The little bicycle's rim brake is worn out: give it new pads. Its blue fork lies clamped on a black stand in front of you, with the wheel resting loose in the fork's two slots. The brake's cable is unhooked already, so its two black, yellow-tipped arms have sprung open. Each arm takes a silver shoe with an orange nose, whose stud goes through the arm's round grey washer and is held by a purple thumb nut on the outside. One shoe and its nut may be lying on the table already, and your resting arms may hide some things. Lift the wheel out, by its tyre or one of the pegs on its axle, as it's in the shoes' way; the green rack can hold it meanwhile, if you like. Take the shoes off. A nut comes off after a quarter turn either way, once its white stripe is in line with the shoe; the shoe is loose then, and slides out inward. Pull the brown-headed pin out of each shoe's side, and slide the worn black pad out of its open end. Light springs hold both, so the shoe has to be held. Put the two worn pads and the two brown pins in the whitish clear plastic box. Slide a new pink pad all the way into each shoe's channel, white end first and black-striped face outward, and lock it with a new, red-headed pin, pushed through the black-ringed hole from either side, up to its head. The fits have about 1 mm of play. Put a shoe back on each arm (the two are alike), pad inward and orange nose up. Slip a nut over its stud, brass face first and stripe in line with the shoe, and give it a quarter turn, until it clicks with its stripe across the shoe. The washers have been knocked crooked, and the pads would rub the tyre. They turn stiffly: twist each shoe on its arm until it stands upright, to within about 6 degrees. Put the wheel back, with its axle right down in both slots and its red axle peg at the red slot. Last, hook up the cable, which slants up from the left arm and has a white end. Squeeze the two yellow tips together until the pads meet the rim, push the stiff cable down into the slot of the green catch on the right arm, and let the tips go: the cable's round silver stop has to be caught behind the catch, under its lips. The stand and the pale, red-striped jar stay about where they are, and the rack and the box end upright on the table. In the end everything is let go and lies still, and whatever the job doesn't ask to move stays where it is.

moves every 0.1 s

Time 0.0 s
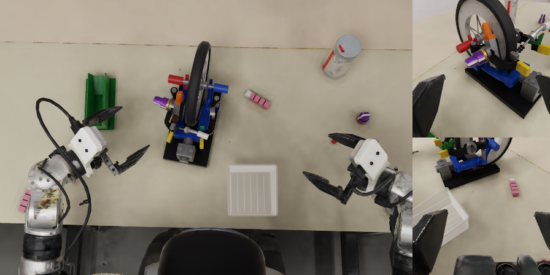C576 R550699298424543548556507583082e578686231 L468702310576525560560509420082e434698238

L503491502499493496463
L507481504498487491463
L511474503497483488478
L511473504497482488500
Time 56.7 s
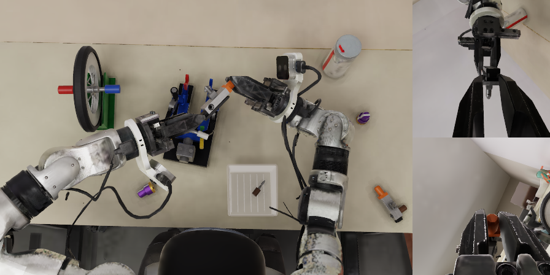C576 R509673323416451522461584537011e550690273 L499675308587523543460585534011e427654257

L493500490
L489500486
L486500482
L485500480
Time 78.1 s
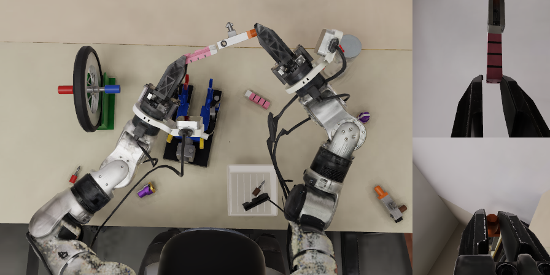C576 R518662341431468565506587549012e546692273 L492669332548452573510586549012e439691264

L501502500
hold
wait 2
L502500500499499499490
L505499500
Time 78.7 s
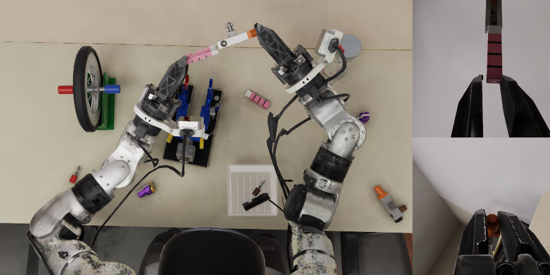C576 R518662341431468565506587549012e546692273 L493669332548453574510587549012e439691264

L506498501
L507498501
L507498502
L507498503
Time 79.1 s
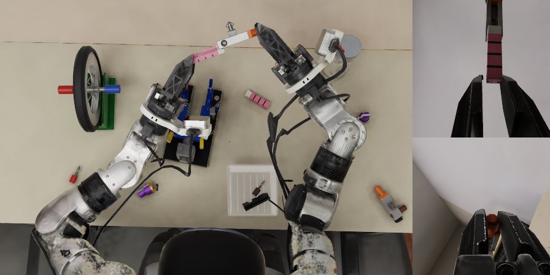C576 R519662341431468565506587549012e546692273 L495669332548453574511587548012e441692265

L505499503
L505499502
L506499503
L505499503
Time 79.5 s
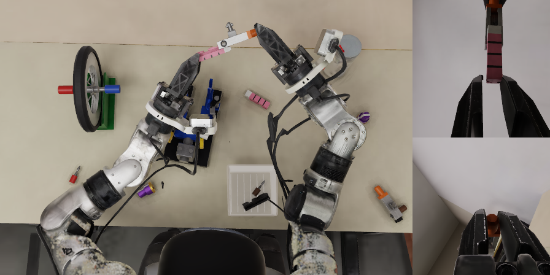C576 R518662341431468565506587549012e546692273 L498668333548453574511587548012e443693266

L505499503
L506499503
L506499502
L505499502
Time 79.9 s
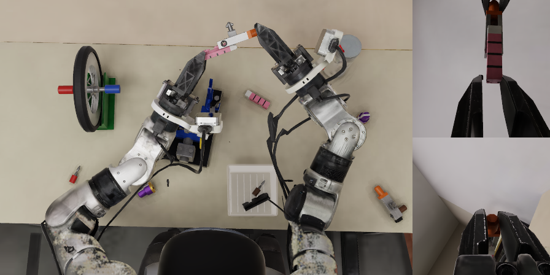C576 R519662341431468565506587549012e546692273 L500668333548453574511587549012e444693268

L506498503
L506498503
L506499503
L507499503
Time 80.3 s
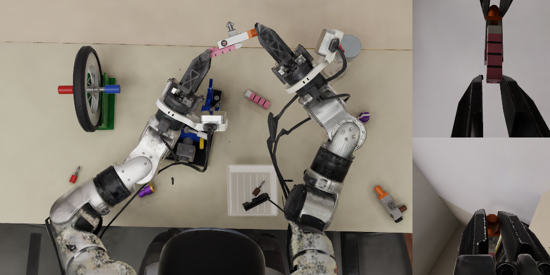C576 R519662341431468565507587549012e546692273 L502667334548453574511587549012e446693269

L506499502
L506499502
L506498503
L506498503
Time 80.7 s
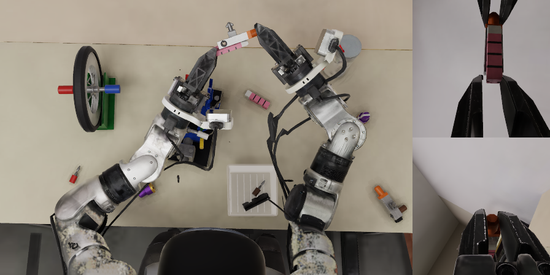C576 R519662341431468565507587549012e546692273 L504667334548453574511587549012e448693270

L503499502
L502500501
hold
hold
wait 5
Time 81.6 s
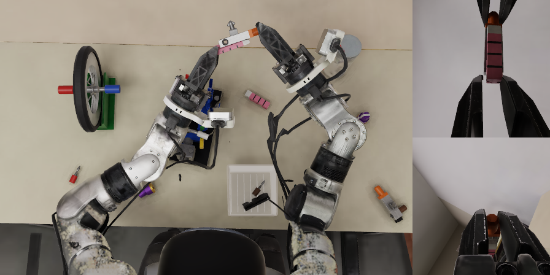C576 R519662341432468566507587549012e546692273 L505667335547453574510587549012e449693271

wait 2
L500500500500500500514
L500500499500500500514
L501500499500500500511
hold
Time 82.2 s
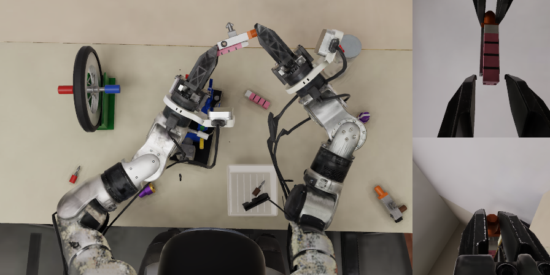C576 R519662341431468565506587550012e546692273 L505667335547453575509587548025e449693271

L501499499
L501499498
hold
L487503494499501499507
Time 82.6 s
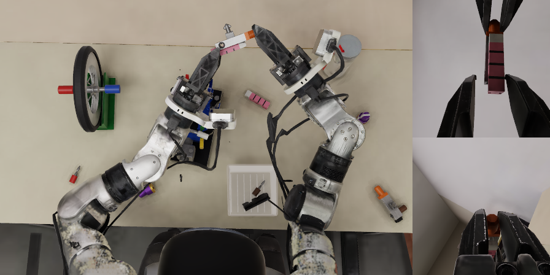C576 R518662340430469565506587549012e545692273 L505667334548453574510587549026e448693270

R504498501 L471509490496501498507
R504498501 L473507491496502497500
R497501494505504495490 L475506487492505492500
R490504487511506489490 L473510483488508489500
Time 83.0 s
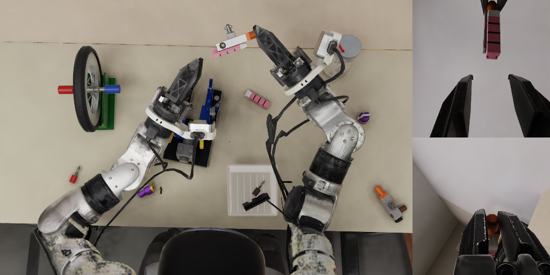C576 R518663339431469566510586551012e545693272 L496671330550457575515590542031e440693264

R491503489510505490490 L478508487490506491500
R489502488512505489490 L480506486490506489500
R487504487513506488490 L475510484487507488500
R489504490510504490490 L478509488489505491500
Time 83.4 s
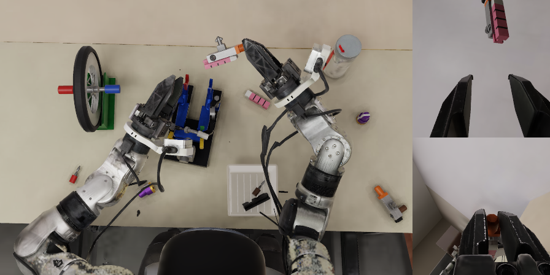C576 R514665335431470566524576560012e544698268 L488676325551462577527592527031e433691255

R489502489511505489490 L479507487490505489500
R487505488512506487490 L475512484487504487500
R490504490510505490490 L478512487489502490500
R489503489511505489490 L479509486489502489500
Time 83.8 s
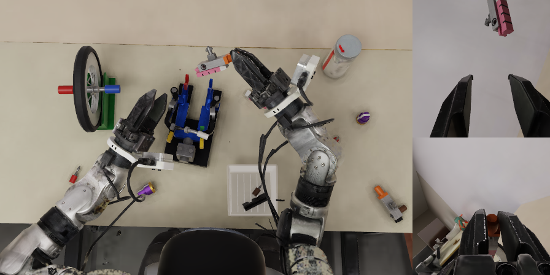C576 R510666332431471566537564567012e543701264 L481680319551467579539591513031e428687248

R488505487513506488490 L475513484487501487500
R491504490511505490490 L478512488488500490500
R489503489512505489490 L478511488489499488500
R488504488513506487490 L475515486486499487500
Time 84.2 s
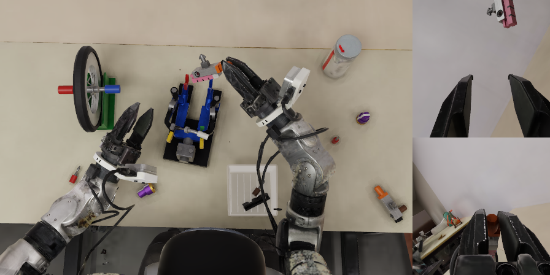C576 R506668328431472566549550572012e543703261 L474685314548472583550586500031e425683241

R491504490510505490490 L479514489488499490500
R490503489511505490490 L477513490489498489500
R489505488513506488490 L474518487486497487500
R486507485516508485490 L468525482482497486500
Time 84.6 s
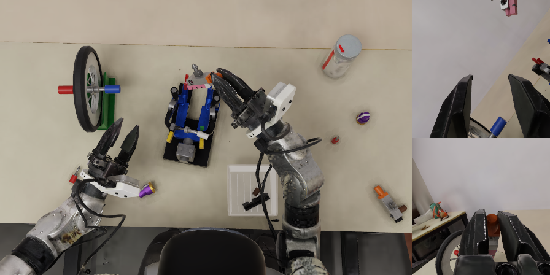C576 R502670324431473567559532574012e543705256 L466691309544480587562578486031e424679235

R485506484517508484490 L468524482481497485500
R485506483517508484490 L467524483481496486500
R486506484517509484490 L467524483481495486500e499488486
R485507483517509484490 L468525482480495487500e500489487
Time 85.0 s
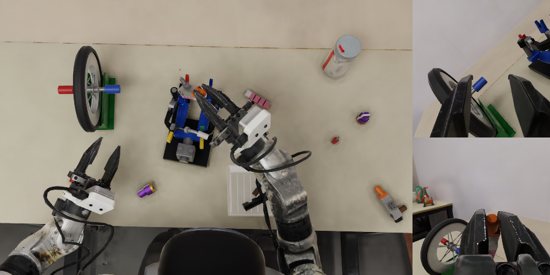C576 R496672318430474567568505573012e544707252 L457700302540494592574562472031e423674231

R485507483517509484490 L468525482480495487500
R485507482517509484490 L469526483479495488500
R485506482517508484490 L469527482479495489500
R491503488512506490490 L469530481477495490500
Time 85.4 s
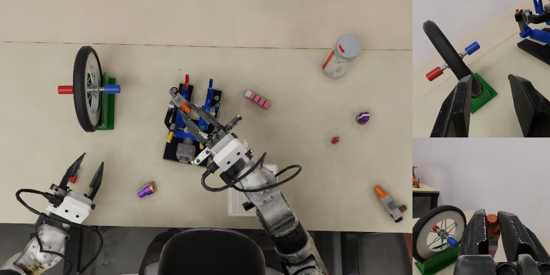C576 R490675312430476568572478566012e545708249 L448708296537510592582543462031e422671229

R497501495506504495490 L469530480477494490500
R502500500502503499490 L469531480476493491500
R503500501 L469531479477493491500
R503501502 L470530479477494492500
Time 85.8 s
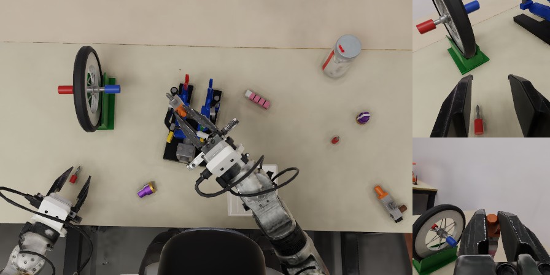C576 R489675311431475568572474564012e546708248 L441716291536528589587523457031e422668229

R503501502 L472527481480494493500
R503500501 L475523483482495495500
R502500501 L481517487488496498500
L483516487489496499500
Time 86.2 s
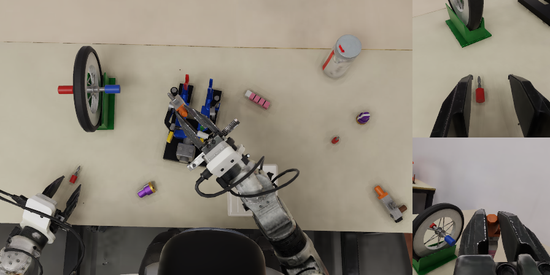C576 R490675311431475568573474564012e545708248 L436721288536538585590510457031e422667230

L484515487489497500500
L484516487489496499500
L484515487490497500500
L485513488491497500500
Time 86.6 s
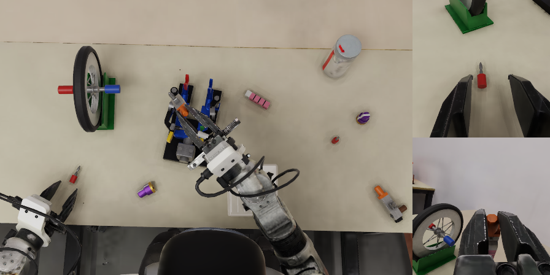C576 R490675311432475569573474563012e545708248 L433724286536543582591504458031e422667230

L485513488490497500500
L486513488490497500500
L486512489491497500500
L488510490493497501500
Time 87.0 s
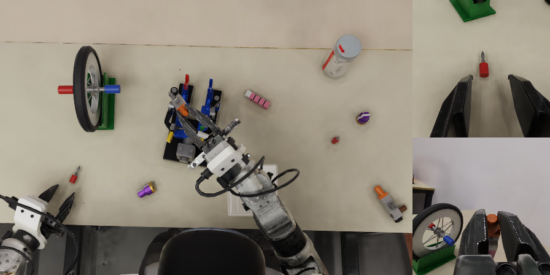C576 R490675311432475569573474563012e545708248 L432726284537547580591500459031e422667230

L489508491495498502500
L491506492496498502500
L491506492496498502500
L491506492496498502500
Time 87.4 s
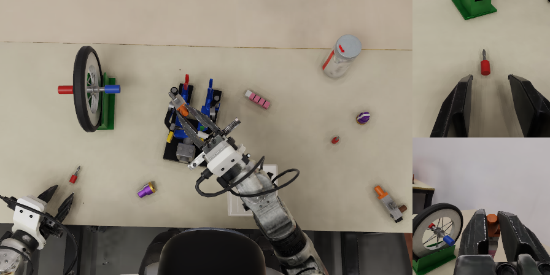C576 R490675311432475569573474563012e545708248 L431726284536548580591499459031e422667230

L491506493496498502500
L493505494497498502500
L496503496
L498501498
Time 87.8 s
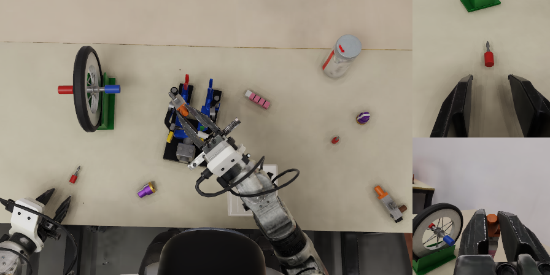C576 R490675311432475569573474563012e545708248 L429727283535551579592500460031e422667230

hold
hold
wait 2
L503505507500505500500
L506510515500509500500
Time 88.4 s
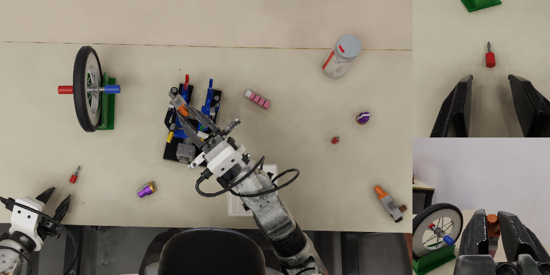C576 R490675311432475569573474563012e545708248 L430728285536550579591500458031e422668230

L507514517499510501500
L507516512497509501500
L505513507497506501500
L504510505497503501500
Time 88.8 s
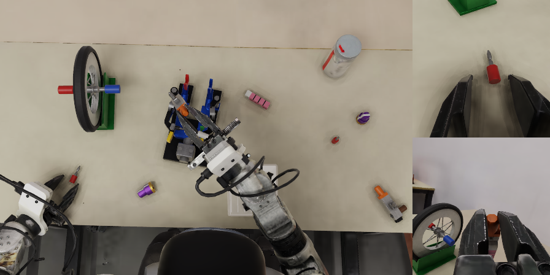C576 R490675311432475569573474563012e545708248 L432732290543551575587499451031e422674232

L502506501
L501503501
hold
hold
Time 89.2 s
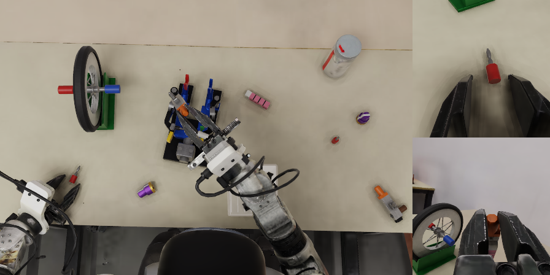C576 R490675311432475569573474563012e545708248 L432732290543551574587499450031e423674232

L501501500500501500468
L501501500500501500468
L501501500500501500483
L501501499500501500490
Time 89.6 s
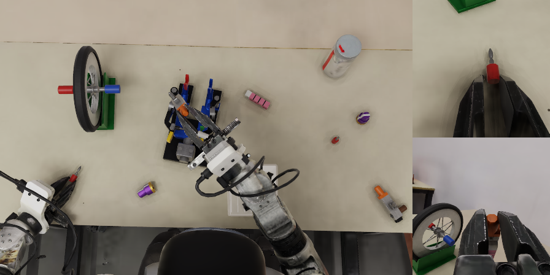C576 R490675311432475569573474563012e545708248 L432732290543551574586500450010e423674232

L501501499500500500490
L500501499499500500490
L504485502499501499490
L508469503499502498490
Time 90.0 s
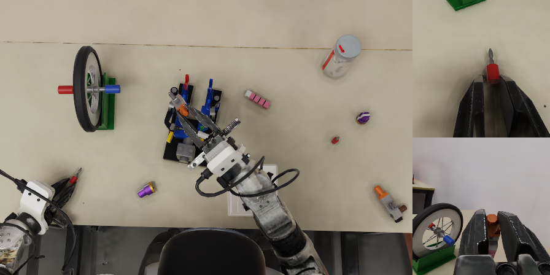C576 R490675311432475569573474563012e545708248 L432731289544555571585499448010e422671233

L526456514501505492490
L542451527505507486490
L551452530504509483490
L551455526501510483490
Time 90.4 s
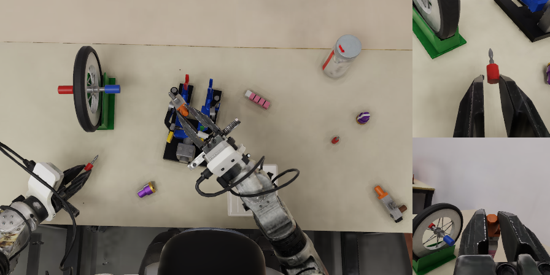C576 R490675311432475569573474563012e545708248 L446717295558549565579488439010e422659239

L550455525501510483490
L550454525501510482490
L551454525501511483490
L551455524500512483490
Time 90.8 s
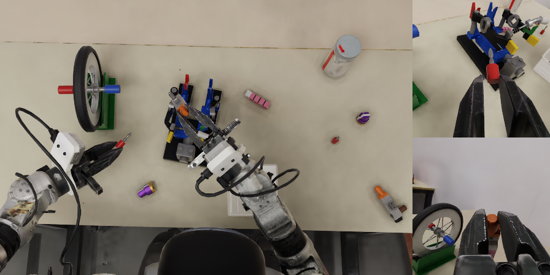C576 R490675311432475569573474563012e545708248 L463702303575535557566473430010e423657244

L540466519499509488490
L528480511498506494490
L518490507498504498490
L514491506500503498490
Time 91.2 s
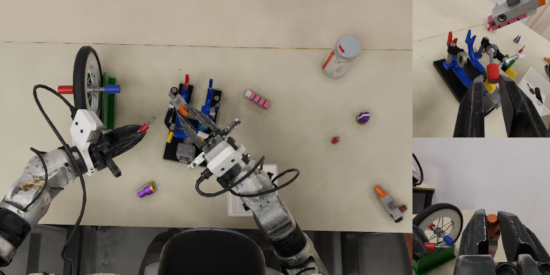C576 R490675311432475569573474563012e545708248 L474695308582529550558465426010e422664244

L511491506
L508491506502501499490
L508489506502501498490
L508489506503501498490
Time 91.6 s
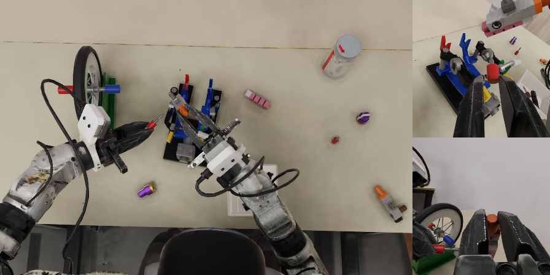C576 R490675311432475569573474563012e545708248 L477694309583529548556464425010e422667246

L507489507503501498490
L507489507503501498490
L504490506503500498490
L502492504
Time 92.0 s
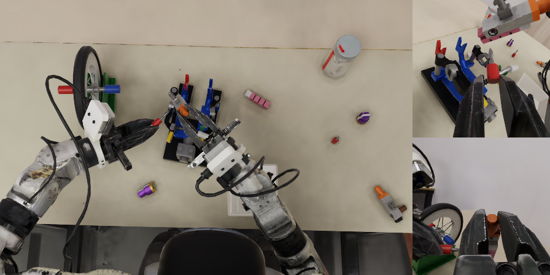C576 R490675311432475569573474563012e545708248 L479693310584528546554462425010e423668248

L501491504503500499490
L501491504503500499490
L501491503503500499490
L501491503504500499490
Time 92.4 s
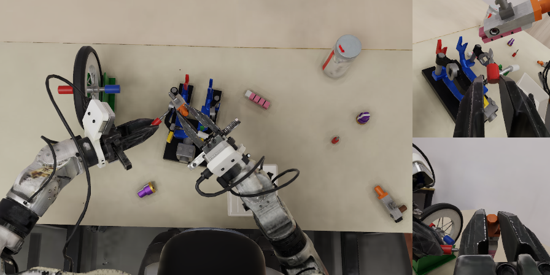C576 R490675311432475569573474563012e545708248 L479693310584528547554462425010e423668248

L501491503504500499490
L501493502
L500496501
L500497501
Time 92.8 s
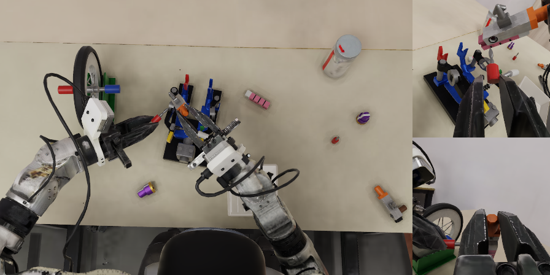C576 R490675311432475569573474563012e545708248 L479691311584526547554464424010e423668248

L500499500
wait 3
L502500501
L504499503500502500490
L505499504
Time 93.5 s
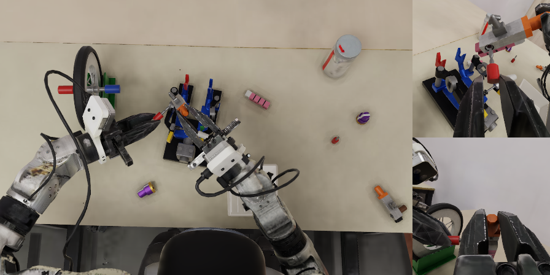C576 R490675311432475569573474563012e545708248 L480689311585524547553465422010e423669249

L505503503499503501490
L502505501
L501504500
L500504499
